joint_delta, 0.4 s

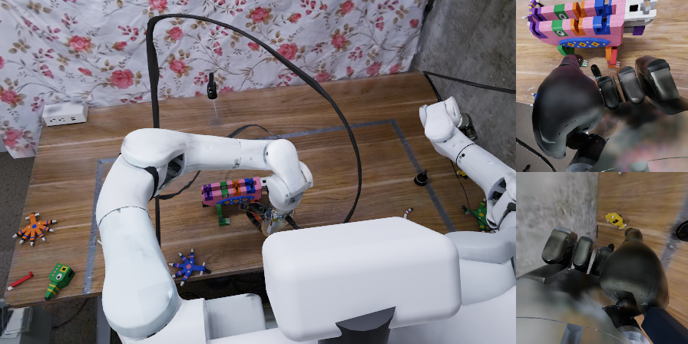R joints -11 -60 -56 -75 -52 -32 61, 565 -609 92, -33 -27 -90, -70 71 4, 35, tips 0 -149 240, 1 -193 240, 9 -149 145, 31 -152 139, 49 -153 126. L joints -32 14 109 -98 46 -60 -57, 447 60 103, 72 56 -41, -9 -51 -85, 20, tips -31 156 224, -30 186 222, -17 158 128, 3 162 122, 21 171 111. Camera -174 120 1060, 61 -9 -78, -15 -99 0

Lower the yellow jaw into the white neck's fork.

R542545469614475526484503t500500500i500500500 L500500500500500500500502t500500500r500500500
